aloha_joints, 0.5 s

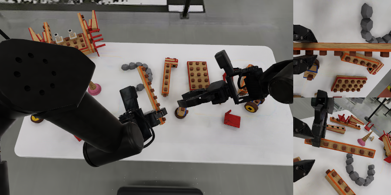R joints -74 -45 91 -84 -88 39 30, 463 -47 127, 0 78 -63, 70 -45 -55, 49. L joints 69 168 23 -124 -168 -42 -11, 433 37 62, 48 -40 -78, 18 -83 53, 27. Camera 213 86 740, 39 1 -92, 2 -100 0
[1.196, 2.937, 0.410, -2.161, -2.936, -0.738, -0.190, 0.26, -1.299, -0.785, 1.583, -1.475, -1.529, 0.674, 0.523, 0.47]

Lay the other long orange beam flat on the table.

[1.323, 3.007, 0.456, -2.211, -2.904, -0.996, -0.344, 0.00, -1.325, -0.689, 1.567, -1.361, -1.654, 0.797, 0.470, 0.48]
